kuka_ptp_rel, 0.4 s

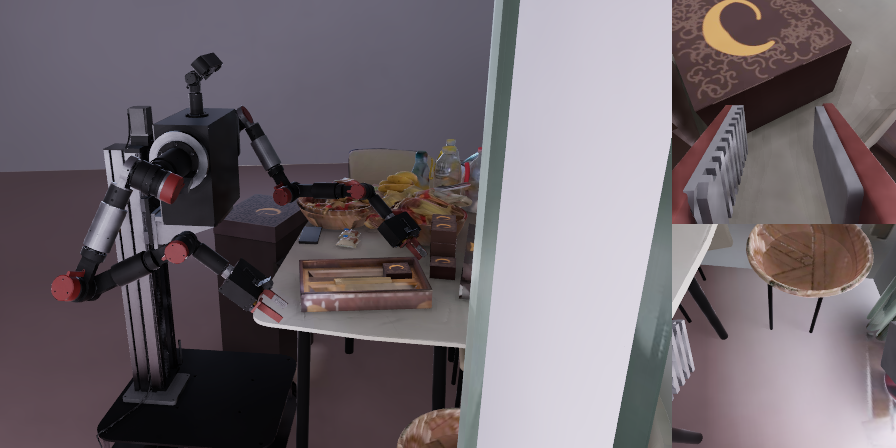R joints 67 -69 -71 -136 26 64 1, 315 -402 125, 79 0 -62, 2 -100 3, 70. L joints -122 -101 106 -63 -13 46 18, 692 164 60, 66 -43 -62, -54 -84 0, 26. Camera 607 -1776 870, -10 93 -34, 99 11 0

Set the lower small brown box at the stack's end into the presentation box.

L: PTP_REL {A1 -0.12, A2 -0.27, A3 0.02, A4 1.15, A5 0.11, A6 -0.90, A7 0.09}
L: GRIP(24.9)
